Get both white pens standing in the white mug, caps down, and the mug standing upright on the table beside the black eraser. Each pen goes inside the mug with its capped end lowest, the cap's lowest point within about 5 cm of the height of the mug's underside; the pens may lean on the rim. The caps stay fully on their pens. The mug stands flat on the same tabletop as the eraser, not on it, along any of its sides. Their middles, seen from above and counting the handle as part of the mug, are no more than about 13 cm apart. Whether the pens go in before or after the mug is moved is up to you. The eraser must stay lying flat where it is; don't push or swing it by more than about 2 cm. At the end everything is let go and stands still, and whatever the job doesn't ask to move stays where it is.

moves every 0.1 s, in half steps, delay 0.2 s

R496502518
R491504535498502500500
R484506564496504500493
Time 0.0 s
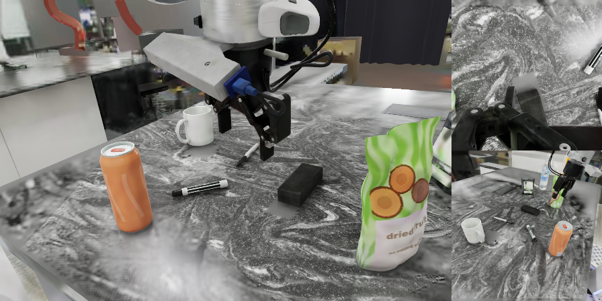C526 R505554359499597524437481575087e406481275

R478508586494506501493
R479508598494506501494
R482506604494508501496
R484504606494508501500
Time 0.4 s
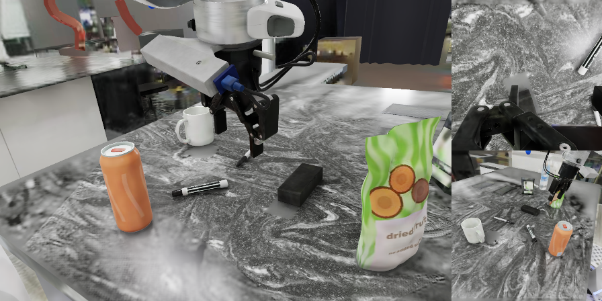C526 R501556368499598520438484576080e408479278

R486502606496508500500
R484502608496508502495
R484502610496508502495
R484502610494508503500
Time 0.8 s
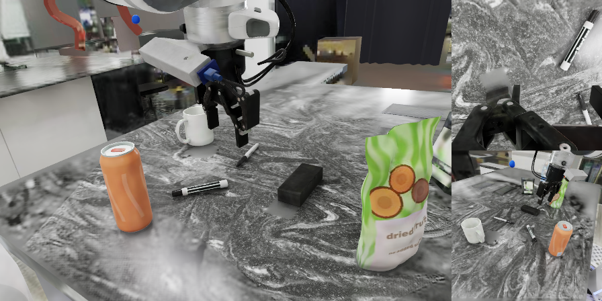C526 R497558381500599517439487578075e413476284

R484502612494508503495
R484504612494508503495
R484504612494508503500
R482504612494508503495
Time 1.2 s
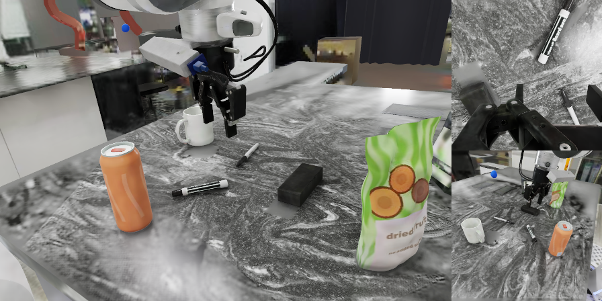C526 R493559395500599513441490580066e419474293

R483504614494508503495
R485504614494508501500
R484504612494508501495
R486506610492508501495
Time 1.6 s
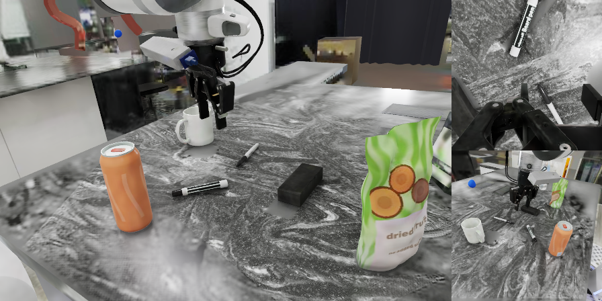C526 R489561410500599510444491582061e424473303

R488506608492508499500
R488506606490508499495
R488506604490508499495
R486504602488506499500
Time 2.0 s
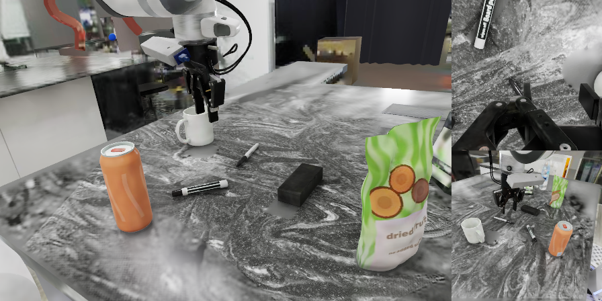C526 R485562425500600509446492584055e431474313

R487504596488506499500
R488502586488506501500
R491500573488506501500
R496498561490506501500
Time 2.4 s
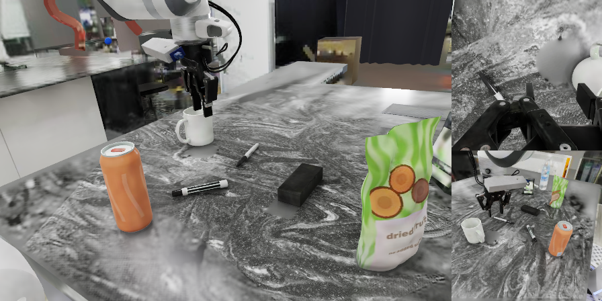C526 R482564439500600506448495585051e436476324

R499496550492506499500
R501496536492504499500
R501494528492504499493
R498494522492504499493
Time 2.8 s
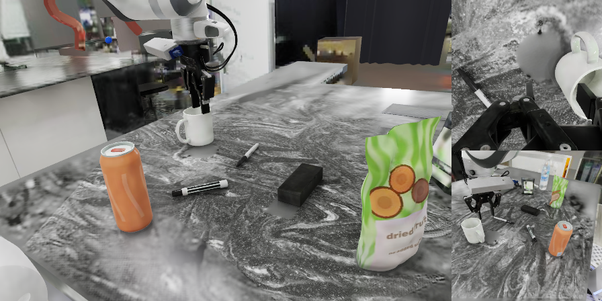C526 R480565447499600504450496586051e440479331

R498494520494504499495
R498494520494502499500
R498494520494502499500
R498494520494502499500
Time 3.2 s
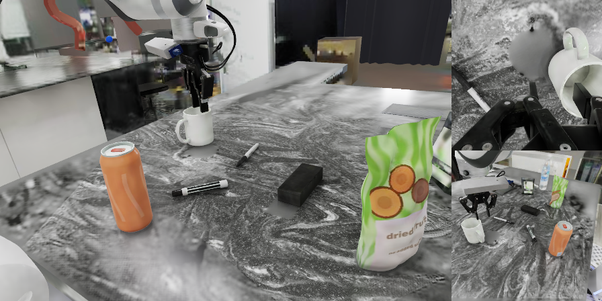C526 R480565450499600503450497587044e441480334

R499494514494504499500
R501494510494504499500
R502494504494502497500
R504494502494502497500
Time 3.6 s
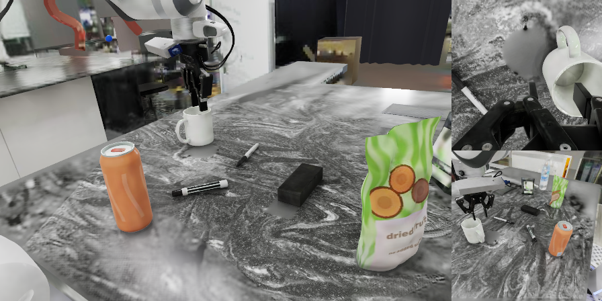C526 R479566452499600502451497587044e442481336

R502494500494502497500
R502494500494502499500
R502494500
R502494500
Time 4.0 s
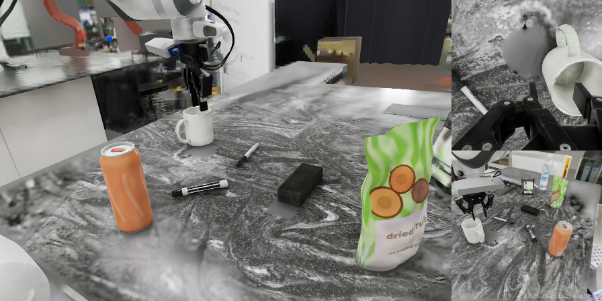C526 R479566452499600502450498587044e442482337

R502494500
R502492500
R502494500
R502496502
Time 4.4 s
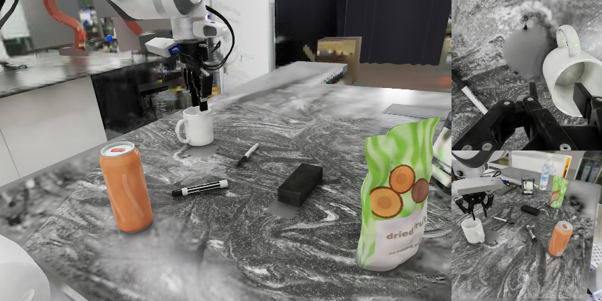C526 R479565452499600501451499587044e442482337

hold
hold
hold
hold
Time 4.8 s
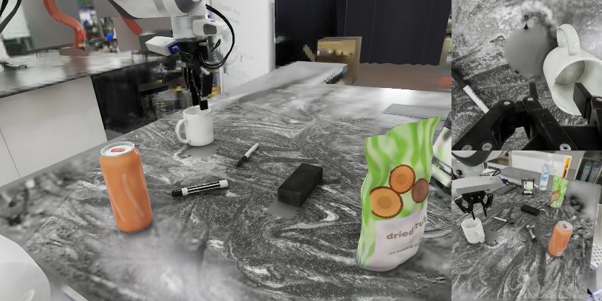C526 R480565452499600500451500587044e443482338

hold
hold
hold
hold
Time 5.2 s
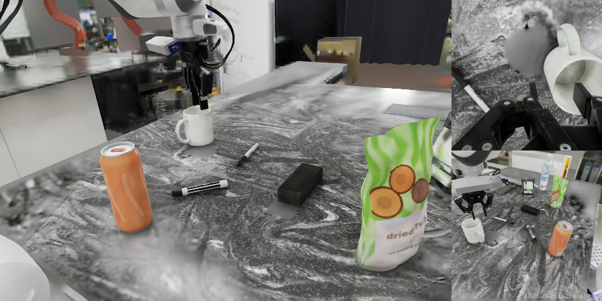C526 R480565452500600500451500587044e443482338

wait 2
R500518500
R502532502
R502542502
R502544504
R503540506
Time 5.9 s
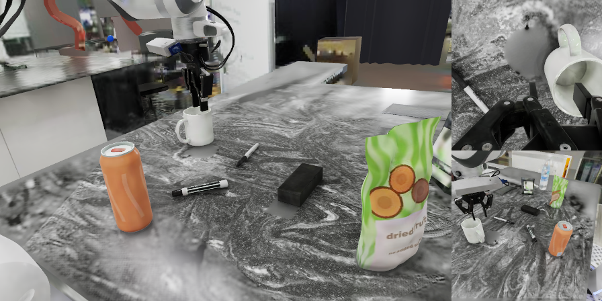C526 R480567452499600498451501587044e443483339

R503534506506500497500
R502530504506500497500
R502526502506500497500
R502526502506500497500
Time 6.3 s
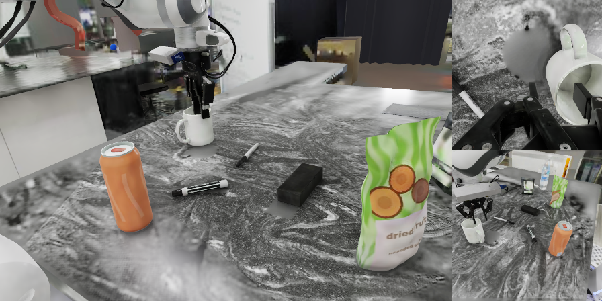C526 R480572453499600497451502587044e444484341

R504526502506500497500
R504520502506500497500
R504516502506500497500
R502510502508500497500
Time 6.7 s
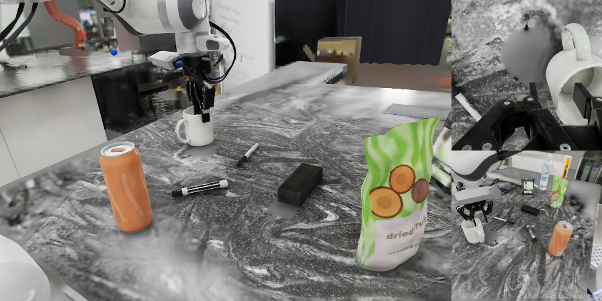C526 R480575453499600497451502587044e445484341

R502508502508500497500
R502506500506500497500
R502506498506500497500
R502506498506500497500
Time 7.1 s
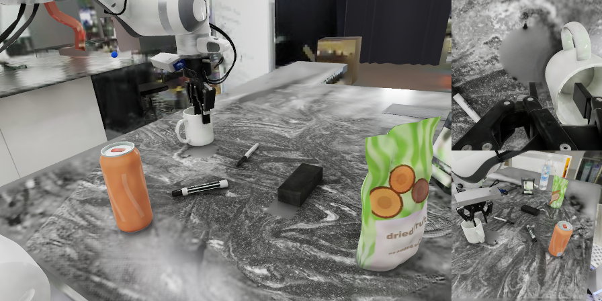C526 R480575453499600497451502587044e445485342

R502506498506500497500
R502506498506500497500
R502506498506500497500
R502504496
R501500494
R501496492
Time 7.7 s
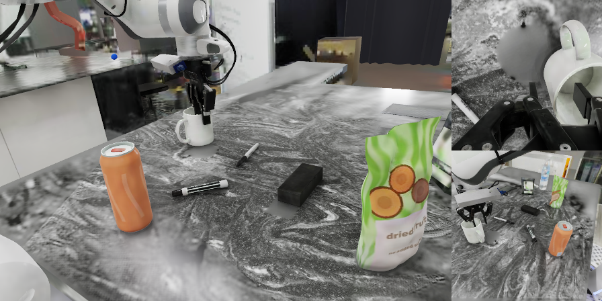C526 R480577454499600499451501587044e445484341

R501494492
R501494494
R504496496
R504496496
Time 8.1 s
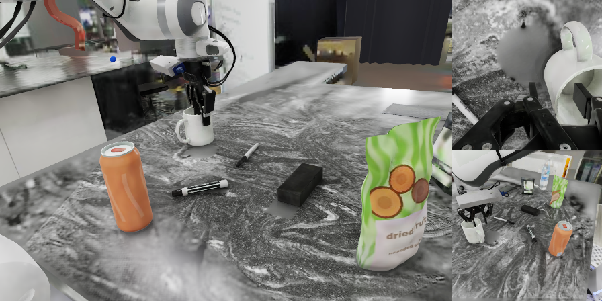C526 R480577453500600500451500587044e444484341

R504496498
R502496498
R502496498
R502496498
R502496498
R502496498
R502496498
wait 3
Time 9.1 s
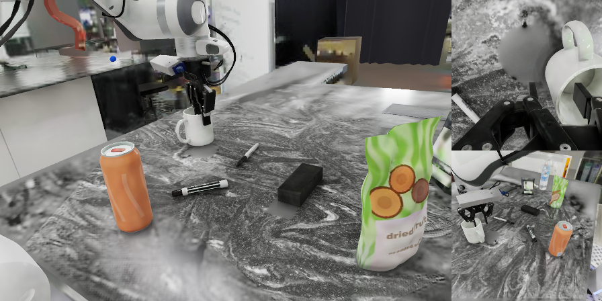C526 R480576453500600500451500587044e444484340

hold
hold
R498502500500500500460
R498500500500500500460
R498500500500500500460
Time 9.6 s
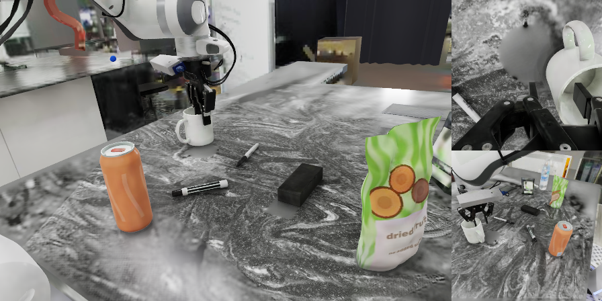C526 R480576453500600500451500587042e444484340

R500500500500500500469
R500500500500500500478
R500500500500500500488
R500500500500500500493
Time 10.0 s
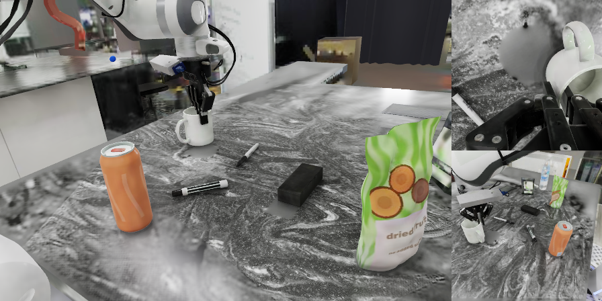C526 R480576453500600500451500587007e444484340

R500500500500500500493
R500500500500500500493
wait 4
R504482498
R508466495
R532440479500508500493
R553418463500514500493
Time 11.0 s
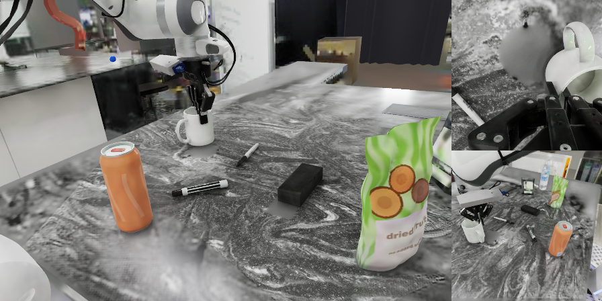C526 R481576453500600500451500587007e444483339

R570424449498520502493
R575440443498524504493
R575460445499526506493
R569476445501526506493
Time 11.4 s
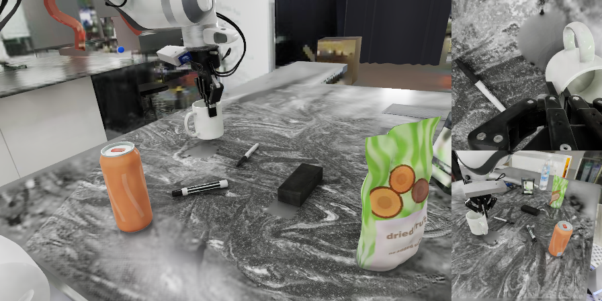C526 R491568446503600500458501591007e444482336

R567486445501526506493
R563490444501526506493
R539488462501520506493
R539486464501520506493
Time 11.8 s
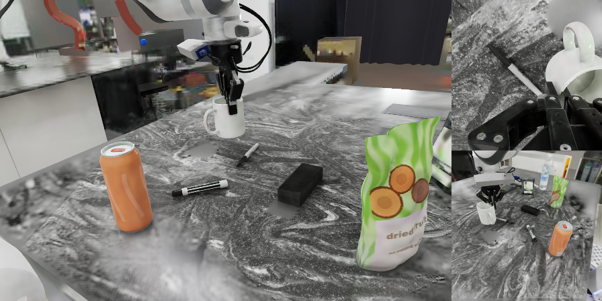C526 R504567438503600499470501595007e445481333

R543486462503520506493
R556486455503524506493
R541486464503518506493
R545486464503520506493
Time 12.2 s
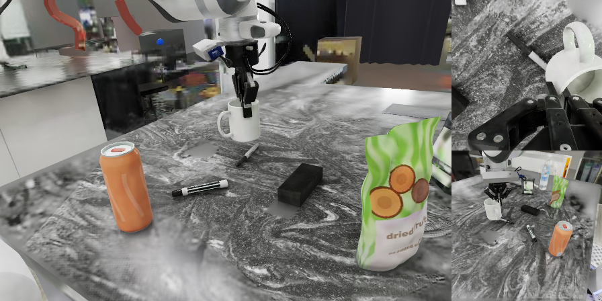C526 R512567432502600499479502598007e447480332

R547486461503520506493
R556486457502522504493
R541486468502518504493
R545488468503518506493
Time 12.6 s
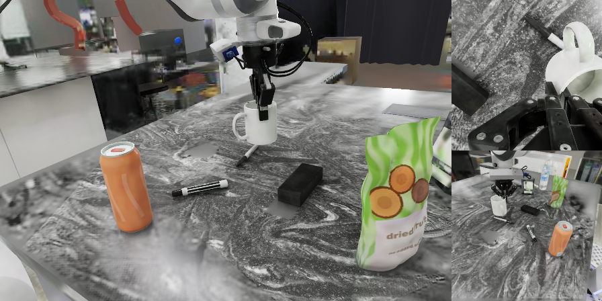C526 R522567425502600499488502599007e448480330

R549488465503520506493
R561488460503524506493
R546488474502518504493
R550490473502520504493
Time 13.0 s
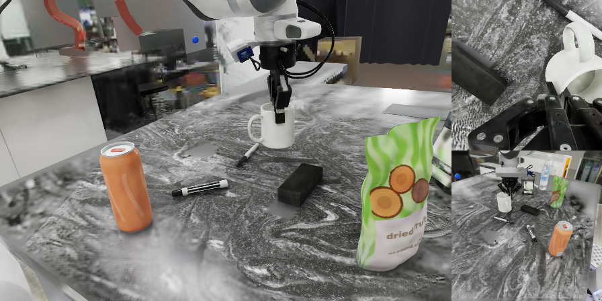C526 R530567417502600498497502600007e450480329

R554492475505520506493
R565492470505524506493
R554492481504518504493
R549504485502516504493
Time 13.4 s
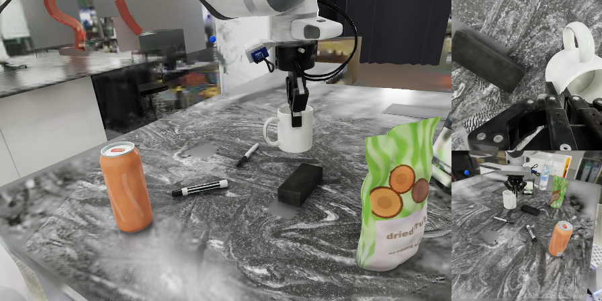C526 R538567410502600498507501600007e451480328

R540514494502514504493
R538520498504514504493
R536520499504512504493
R534516501504510502493
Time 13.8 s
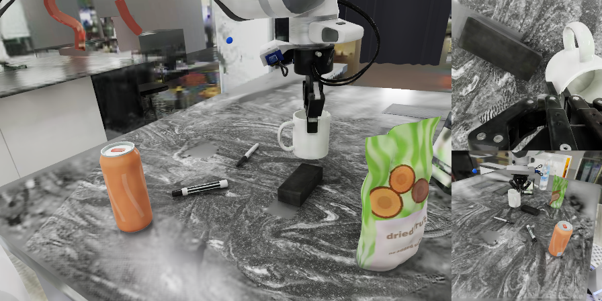C526 R544569404501600498514502599007e453481327

R525508508504508502493
R517508512506506501493
R511508513506504501493
R509510513506504501493
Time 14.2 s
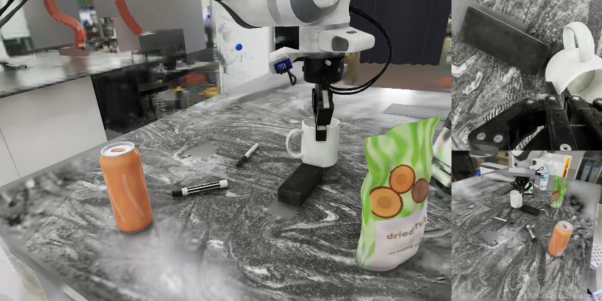C526 R547572402501600497517503599007e455481328

R507514509504504502493
R507516509504504502493
R507514509504504502493
R507508511506502501493
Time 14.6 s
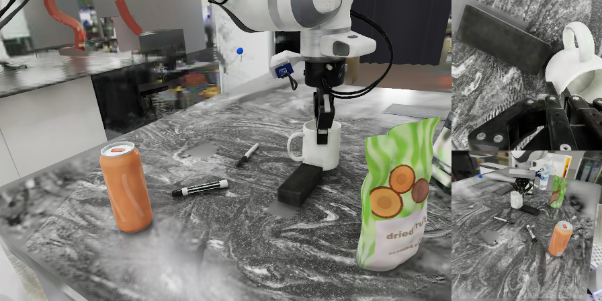C526 R547574401501600497517502598007e455482328

R507502513506502501493
R507498513506502501493
R507498513
R505498514
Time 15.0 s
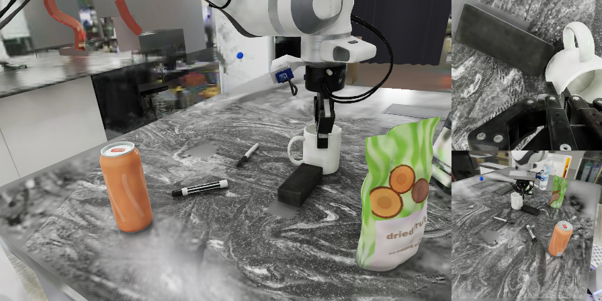C526 R548576401501600498518502598007e455482328

R505498514
R505498514
R505498514
R505498514
R505498514
R505498512
R503498510
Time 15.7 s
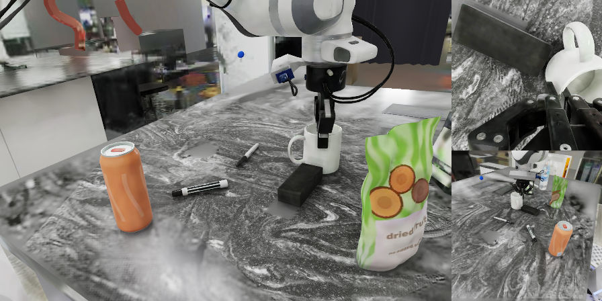C526 R548576401500600499519501598007e455482328

R503496510
R503496510
R503496510
R503496510
R503496510
R505496508
R505496506
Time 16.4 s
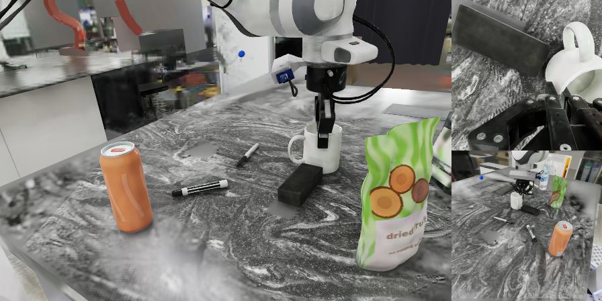C526 R548576402500600500519500598007e456482328

R504498504
R504498504
R502500502
R502500502
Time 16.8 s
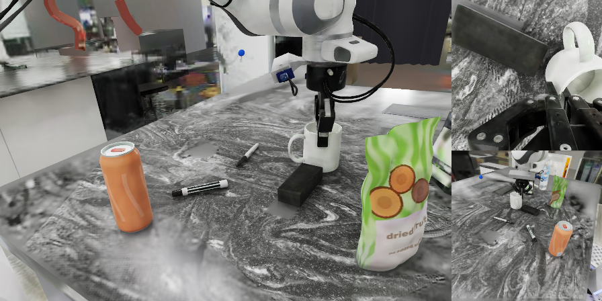C526 R548576402500600500519500598007e456482328

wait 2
R502498502500500500523
R502498502500500500523
R502498502498500500522
R498504498498500502513
R496510496
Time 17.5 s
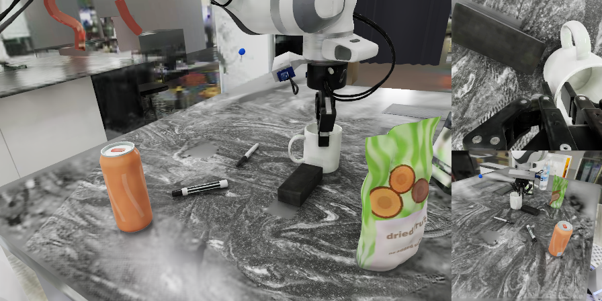C526 R549574403501600501519499598027e456482328

R495512494
R493512495
R493512495
R493512495
R493512495
R493512495
R493512495
R489492493
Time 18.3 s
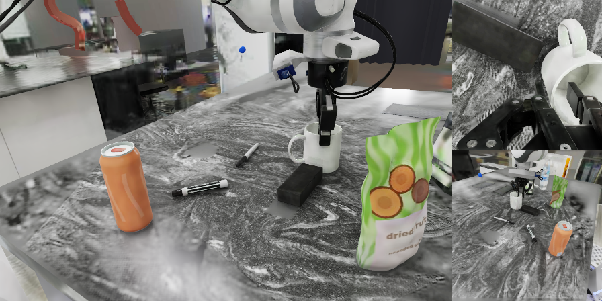C526 R549574403501600501519499598030e456482328

R485470493
R459440490497492508500
R430418485497488514500
R408422481498484520500
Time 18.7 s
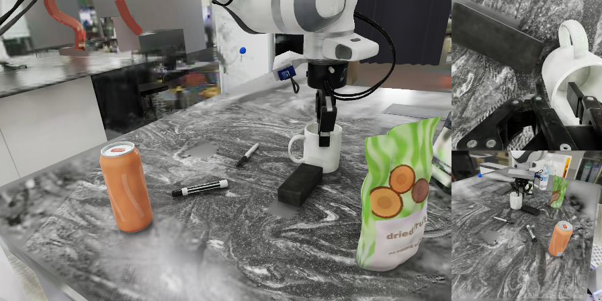C526 R548573403500600500519500598030e455482328

R395436478500482522500
R397456476500480522500
R395482474498482520500
R393502470498482520500
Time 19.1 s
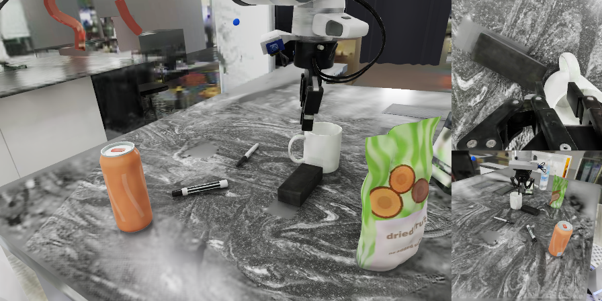C526 R536563403489599500510501599030e452480325

R393514468498484518500
R390526466498482520500
R390532464498480520500
R398532465498482520500
